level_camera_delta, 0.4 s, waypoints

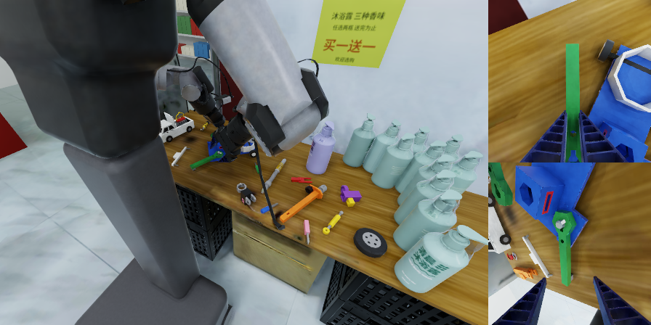R -104 507 657, -50 79 37, 52 61 -60, 59. L -91 517 850, 41 85 32, 62 0 -79, 16. Camera 585, 1 64 77, 100 -1 0

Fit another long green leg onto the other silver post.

R501500500500500500501 L505507495499502500484
